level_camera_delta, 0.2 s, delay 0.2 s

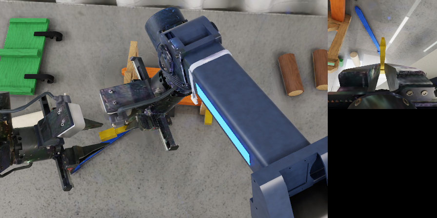R -59 697 229, -56 79 -24, 34 -5 -94, 8. L -114 701 210, 84 46 28, -33 3 94, 34. Camera 834, 0 94 35, 100 0 0

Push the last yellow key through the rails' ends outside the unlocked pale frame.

R500500500500500500492 L505506503500498501500
